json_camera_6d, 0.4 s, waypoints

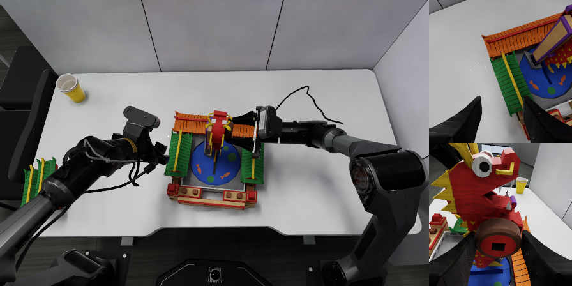R 48 -33 759, -96 -4 26, 13 -94 33, 51. L -155 7 715, 25 -8 97, 90 38 -20, 48. Camera 852, -2 -42 -91
{"right": {"position": [0.048, -0.033, 0.759], "rotation": [-0.233, -0.349, -0.908, 0.130, -0.936, 0.327], "gripper": 0.051}, "left": {"position": [-0.155, 0.007, 0.715], "rotation": [0.354, -0.921, -0.162, 0.902, 0.382, -0.201], "gripper": 0.048}}

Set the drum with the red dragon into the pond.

{"right": {"position": [0.049, -0.028, 0.764], "rotation": [-0.216, -0.343, -0.914, 0.127, -0.938, 0.322], "gripper": 0.011}, "left": {"position": [-0.155, 0.007, 0.715], "rotation": [0.357, -0.920, -0.163, 0.902, 0.384, -0.197], "gripper": 0.049}}
